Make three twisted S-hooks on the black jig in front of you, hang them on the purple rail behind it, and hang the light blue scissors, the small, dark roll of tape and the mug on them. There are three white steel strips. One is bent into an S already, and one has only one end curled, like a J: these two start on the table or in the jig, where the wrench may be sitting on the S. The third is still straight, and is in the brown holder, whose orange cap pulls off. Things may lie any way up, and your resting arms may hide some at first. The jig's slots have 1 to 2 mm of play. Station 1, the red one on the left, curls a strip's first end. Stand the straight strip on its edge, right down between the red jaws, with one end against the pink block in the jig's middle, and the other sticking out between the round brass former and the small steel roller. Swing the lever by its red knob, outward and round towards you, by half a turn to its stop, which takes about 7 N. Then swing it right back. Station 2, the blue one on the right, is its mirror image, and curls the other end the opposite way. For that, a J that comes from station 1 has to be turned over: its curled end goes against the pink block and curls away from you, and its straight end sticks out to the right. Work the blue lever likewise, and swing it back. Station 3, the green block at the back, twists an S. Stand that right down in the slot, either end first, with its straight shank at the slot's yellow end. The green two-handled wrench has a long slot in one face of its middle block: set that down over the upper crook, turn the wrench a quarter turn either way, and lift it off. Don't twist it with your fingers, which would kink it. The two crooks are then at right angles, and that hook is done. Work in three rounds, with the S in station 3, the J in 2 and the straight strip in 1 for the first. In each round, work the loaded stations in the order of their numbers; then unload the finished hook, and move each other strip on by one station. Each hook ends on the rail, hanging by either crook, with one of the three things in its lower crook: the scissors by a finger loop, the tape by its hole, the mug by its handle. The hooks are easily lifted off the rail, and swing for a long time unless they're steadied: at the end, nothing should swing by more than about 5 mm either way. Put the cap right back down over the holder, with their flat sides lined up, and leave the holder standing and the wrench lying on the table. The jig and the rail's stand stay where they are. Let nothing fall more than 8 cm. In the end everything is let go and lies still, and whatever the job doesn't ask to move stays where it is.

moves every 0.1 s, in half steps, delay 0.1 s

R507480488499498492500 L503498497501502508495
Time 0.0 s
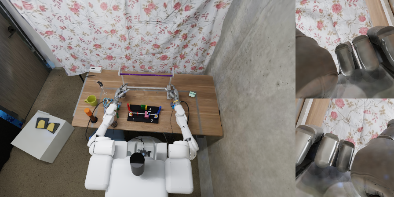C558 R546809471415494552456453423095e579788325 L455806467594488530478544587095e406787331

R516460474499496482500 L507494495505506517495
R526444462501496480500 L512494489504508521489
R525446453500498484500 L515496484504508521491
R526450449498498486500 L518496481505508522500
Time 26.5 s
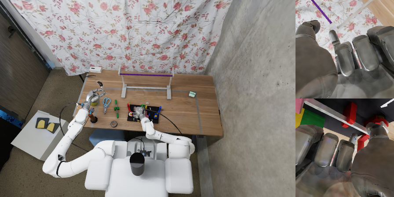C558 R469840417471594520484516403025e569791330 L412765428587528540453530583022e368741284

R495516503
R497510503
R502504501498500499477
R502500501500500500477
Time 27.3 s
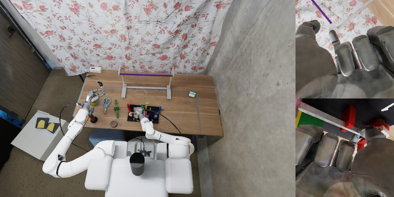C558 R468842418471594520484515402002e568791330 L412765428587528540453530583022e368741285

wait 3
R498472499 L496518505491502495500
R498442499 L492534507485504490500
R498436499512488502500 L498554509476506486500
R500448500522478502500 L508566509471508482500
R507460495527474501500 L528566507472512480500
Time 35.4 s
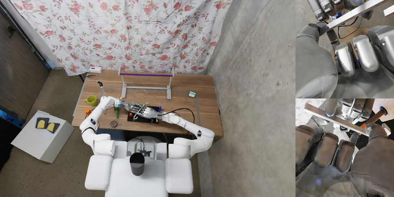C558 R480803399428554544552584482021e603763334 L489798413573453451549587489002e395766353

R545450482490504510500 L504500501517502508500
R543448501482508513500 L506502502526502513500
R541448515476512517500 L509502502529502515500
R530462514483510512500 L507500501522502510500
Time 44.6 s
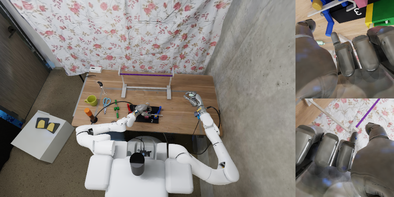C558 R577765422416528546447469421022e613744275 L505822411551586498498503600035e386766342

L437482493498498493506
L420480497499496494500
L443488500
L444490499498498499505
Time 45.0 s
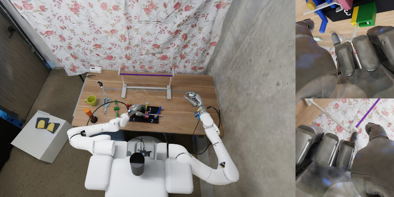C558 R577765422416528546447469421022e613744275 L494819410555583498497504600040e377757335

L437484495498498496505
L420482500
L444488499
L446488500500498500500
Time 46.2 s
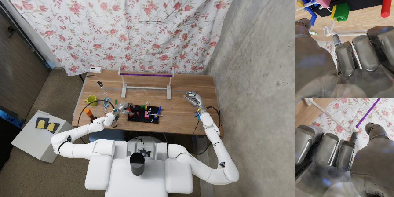C558 R577765422416528546447469421022e613744275 L468809409559581499497504600050e367740315

L364486490498492506500e504530364
L360488492499490507500e507520380
L407496497499490504500
L440492495499496502508
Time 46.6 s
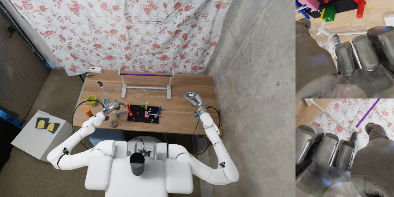C558 R577765422416528546447469421022e613744275 L448805408557582500494504600050e368745296

L437486495500498503508
L422484498502496504500
L444490499
L442492499502496504500
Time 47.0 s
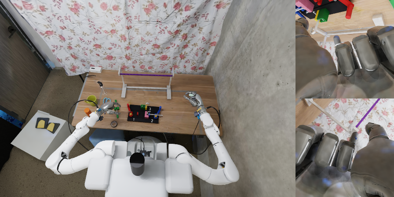C558 R577765422416528546447469421022e613744275 L437803407556583501494503600058e368744289

L434488496501498506500
L422484498501498508500
L446488500
L446488500502498504508e504506485
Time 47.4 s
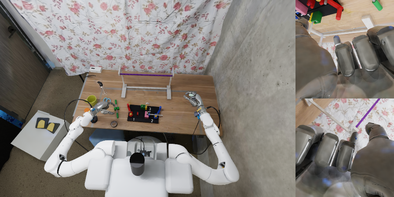C558 R577765422416528546447469421022e613744275 L425800406552585502493502600058e369744285

L434488496502498507508e505506484
L419482502502496510500
L445486502502498507500
L446488500502498507500
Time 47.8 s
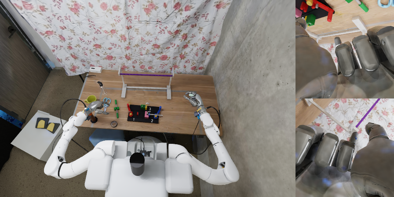C558 R577765422416528546447469421022e613744275 L413797406548587503492501600065e370744283

L436488497500500510500
L422484498501498511500
L446488500501498508500
L446490497500500510500
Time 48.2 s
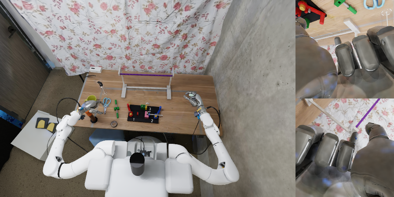C558 R577765422416528546447469421022e613744275 L402795405543590504492499600065e369743282

L434490496502500514500
L420486500502498517500
L447490499500500510500
L447490499500500516500
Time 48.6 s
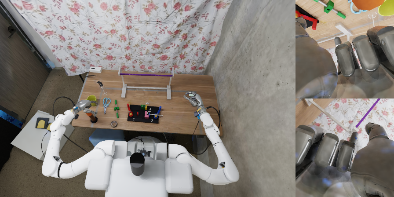C558 R577765422416528546447469421022e613744275 L390793404535594504493498600065e369741283

L442490499499500520500e499500504
L440486501501500518500e498500506
L452486502502500514500
L460490501500500516500
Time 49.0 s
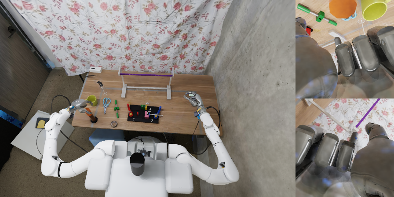C558 R577765422416528546447469421022e613744275 L379792404524597503493498600065e368741284

L468494502499500517500
L476496501500500516500
L482498501500500513500
L484498497500500510500
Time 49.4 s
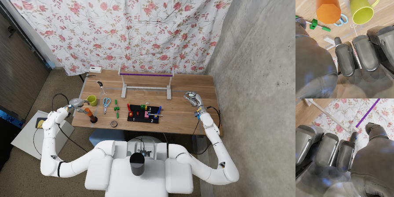C558 R577765422416528546447469421022e613744275 L373791404513599503494498600065e368740284

L484498497498500509500
L490498500
L490500500500502510500
L486504499497502516500
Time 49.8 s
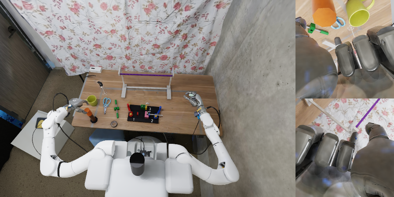C558 R577765422416528546447469421022e613744275 L371791404507600502494498600065e368739284

L490502500499500514500
L497500500499500507500
hold
hold
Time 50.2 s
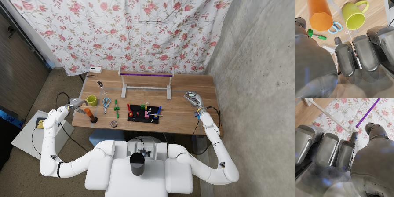C558 R577765422416528546447469421022e613744275 L369791404500600502495498600065e368739284

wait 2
L500512500
L500526500
L500534500
L500530500
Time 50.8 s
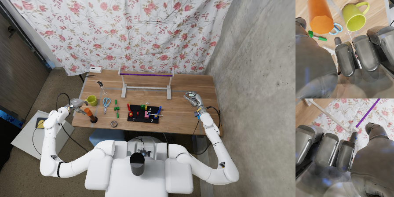C558 R577765422416528546447469421022e613744275 L369794403499600501495499600065e368739284

L500524500498502499500
L500512503
L500510503
L500512503
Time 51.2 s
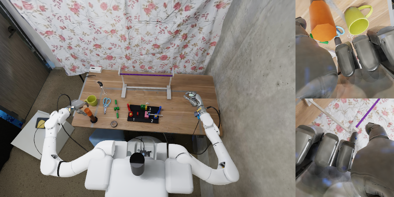C558 R577765422416528546447469421022e613744275 L369798403500600500495500600065e368739285

L499516502
L499516502
L500512503
L502506501500500500460
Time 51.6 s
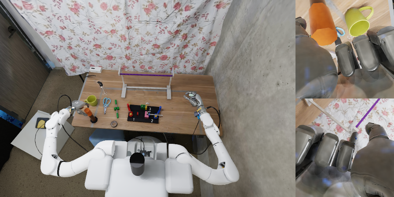C558 R577765422416528546447469421022e613744275 L369801403500600500495500600065e368740285

L500500503500500500460
L500500503501500498461
L499500502501500498463
L500500500500500500463
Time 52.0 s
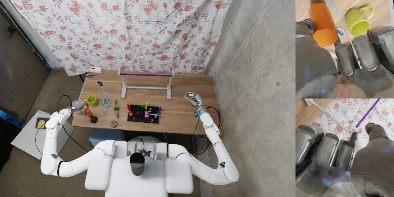C558 R577765422416528546447469421022e613744275 L369802403500600500495500600040e368740285

L500500500500500500463
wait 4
L500486500
L500470500
L499442502
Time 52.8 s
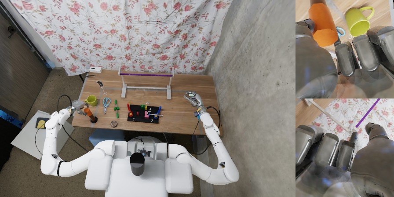C558 R577765422416528546447469421022e613744275 L369800403500600500495500600040e368740285

L500424500
L499410502
L497406503
L475442518500486503490
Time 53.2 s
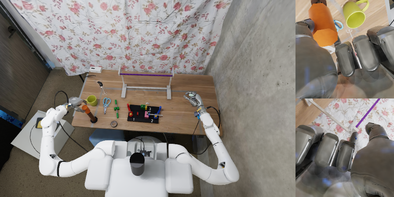C558 R577765422416528546447469421022e613744275 L369785403501600500495500600040e367737285

L452482531500474503490
L453528526499478502490
L464550522500486500490
L468564520498488499490e500518516
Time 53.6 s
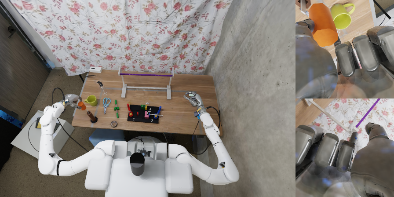C558 R577765422416528546447469421022e613744275 L361783408500600501482499598040e367736287

L480542512497492500490e501516511
L483540515500494500490
L479550519502492501490
L472568516497490500490
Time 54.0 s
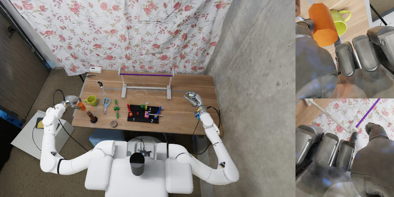C558 R577765422416528546447469421022e613744275 L356793412499600501476499597040e367739289

L485544509
L485544509500494500490
L480556515502492501490
L476574511497490500490
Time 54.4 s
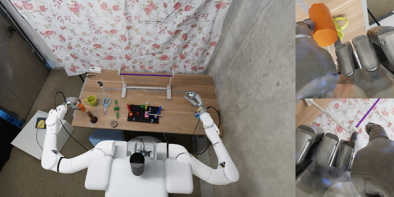C558 R577765422416528546447469421022e613744275 L352803414499600501471499596040e367740292

L487546507
L489546507498494499490
L486556511500492500490
L482574509499490502490
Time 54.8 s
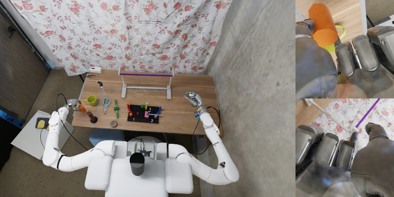C558 R577765422416528546447469421022e613744275 L348814416500600500465500594040e367741295

L491548505e504524514
L499542502e505528509
L499540507501496498490
L498544506
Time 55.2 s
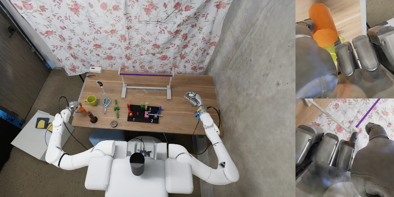C558 R577765422416528546447469421022e613744275 L346825417499600500462500592040e367744298

L497528503500496500490
L499522502
L500520503
L500524500
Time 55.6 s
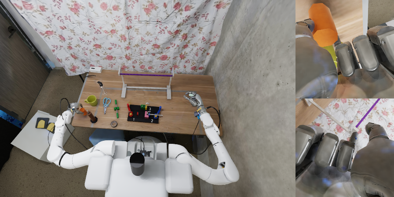C558 R577765422416528546447469421022e613744275 L346831418499600500460500592040e368746300

L499518502e506520505
L502512501e506522502
L503510503
L500512503
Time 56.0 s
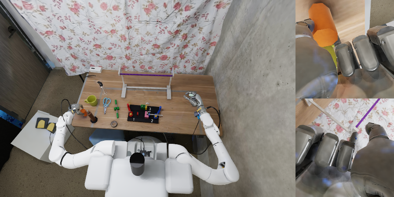C558 R577765422416528546447469421022e613744275 L346835417499600500460500592040e369749301

L499514502
L500510500
hold
hold
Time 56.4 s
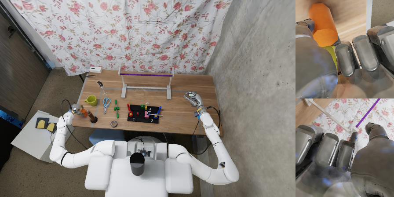C558 R577765422416528546447469421022e613744275 L346836418499600500460500592040e369750301

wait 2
L500502500500500500533
L500502500500500500533
L498502499498500499524
L499498502500500500505
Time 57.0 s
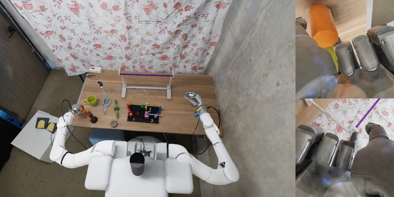C558 R577765422416528546447469421022e613744275 L346837417499600500460500592065e369750301

hold
hold
hold
L500480500
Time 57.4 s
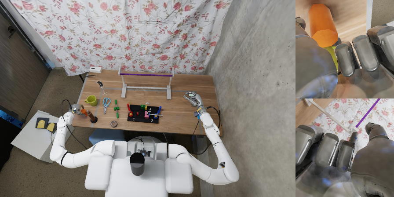C558 R577765422416528546447469421022e613744275 L346837418499600500460500592067e369750301

L500460500
L500450500
L500450497
L507450511507496495496
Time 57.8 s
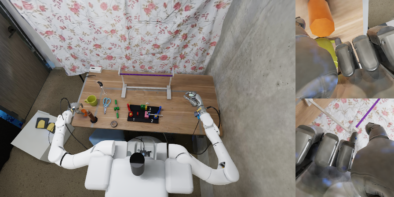C558 R577765422416528546447469421022e613744275 L346829418499600500460500592067e368748299

L513446526515492491500
L532434534524486489492
L550420537530482485493
L573418531532484482491
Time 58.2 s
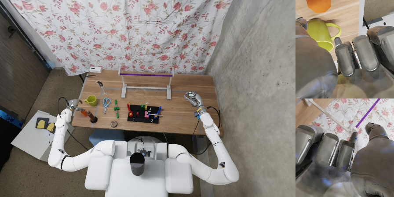C558 R577765422416528546447469421022e613744275 L350817423505599512453491588060e370750294

L584422524534484484493
L598432512532484482491
L608438503532484482493
L600456494528488484491e549554455
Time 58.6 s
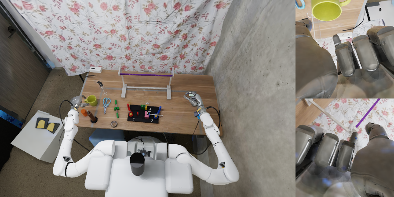C558 R577765422416528546447469421022e613744275 L366801428512592537440477577046e376759284

L588470489521490486494e547548464
L577474490520490488500
L556480494515494491500
L557486490513494490492
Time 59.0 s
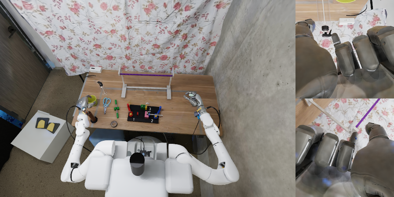C558 R577765422416528546447469421022e613744275 L381795426516584551433471568037e384767277

L561482485516490490492
L579484482520490488500
L558492485513494490500
L559498481506498492495
